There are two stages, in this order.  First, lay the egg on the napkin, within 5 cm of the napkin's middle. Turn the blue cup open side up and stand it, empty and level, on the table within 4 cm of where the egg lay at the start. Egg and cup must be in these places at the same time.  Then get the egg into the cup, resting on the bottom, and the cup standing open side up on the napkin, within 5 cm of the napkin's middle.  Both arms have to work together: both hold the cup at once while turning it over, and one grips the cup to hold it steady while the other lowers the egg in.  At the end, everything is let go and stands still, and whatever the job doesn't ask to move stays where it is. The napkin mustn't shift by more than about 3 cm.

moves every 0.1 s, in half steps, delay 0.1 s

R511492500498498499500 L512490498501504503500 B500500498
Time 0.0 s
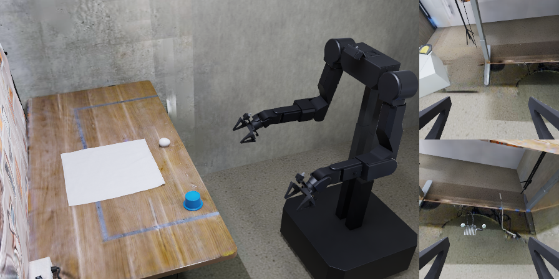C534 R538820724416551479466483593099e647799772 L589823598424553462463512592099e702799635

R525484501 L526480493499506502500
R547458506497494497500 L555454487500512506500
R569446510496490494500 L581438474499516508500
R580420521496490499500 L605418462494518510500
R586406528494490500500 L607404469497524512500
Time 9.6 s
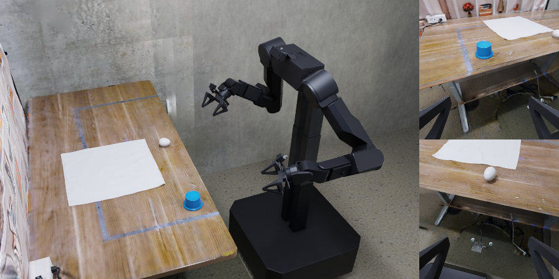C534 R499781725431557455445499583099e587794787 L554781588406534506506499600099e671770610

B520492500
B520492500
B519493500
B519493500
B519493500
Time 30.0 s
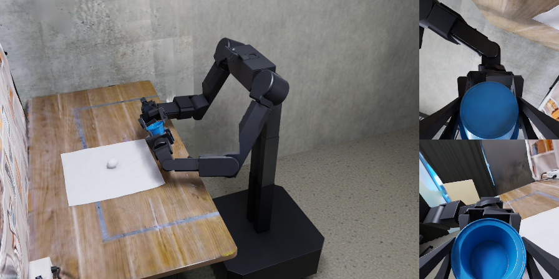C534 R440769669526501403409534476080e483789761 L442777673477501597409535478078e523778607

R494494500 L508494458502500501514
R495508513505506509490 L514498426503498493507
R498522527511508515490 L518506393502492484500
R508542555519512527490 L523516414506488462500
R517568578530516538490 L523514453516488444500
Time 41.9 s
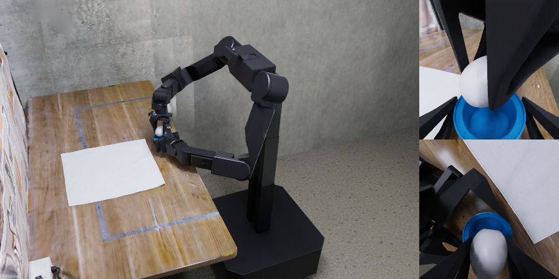C534 R442791687492595469403499524041e457755781 L442799692442517580581500559081e536790617

R497540514505502498490
R498544516506504496490e493482506
R502546516506502496490e490480505
R499542519510500497490
R492534514505502498490
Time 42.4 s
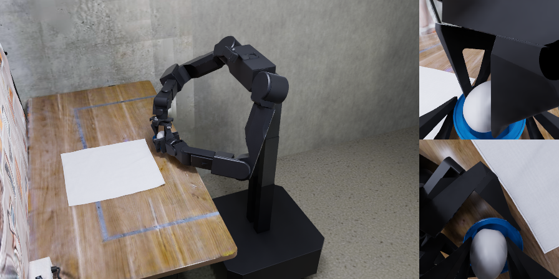C534 R443797687493595469403500523041e454751780 L442799692442517580581500559081e536790617

R496530511
R499528513505502498490e493486502
R502524512505502498490e493486502
R498518516507502498490
R497516512
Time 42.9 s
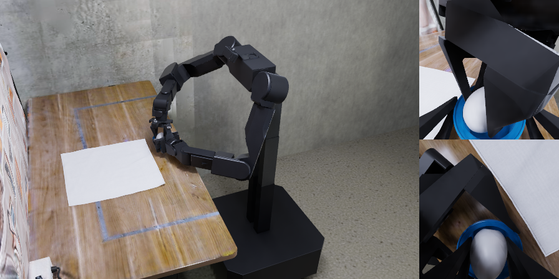C534 R442799687493595470403500523041e453749780 L442799692442517580581500559081e536790617

R499516513
R500516511
R498514510
R499510508
R500506504
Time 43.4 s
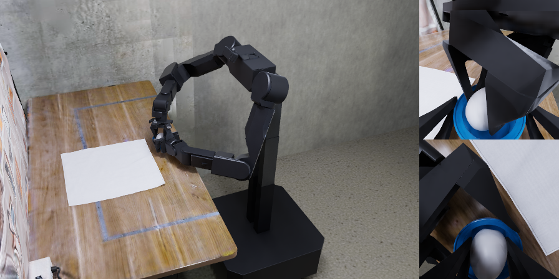C534 R442801688493595471403500524041e453749780 L442799692442517580581500559081e536790617

R501504503
hold
hold
R502502501500500500514
R500502500500500500507
R499482502
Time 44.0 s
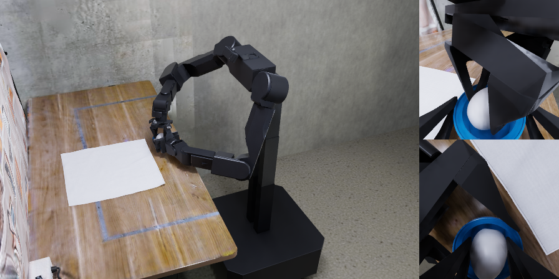C534 R442801688493596471403500524045e453748781 L441799692442517579581500559081e536790617

R496462505e487468506
R487428521497498501540e487444527
R478402534493492506540
R465420566486490507539
R451440590482488508519
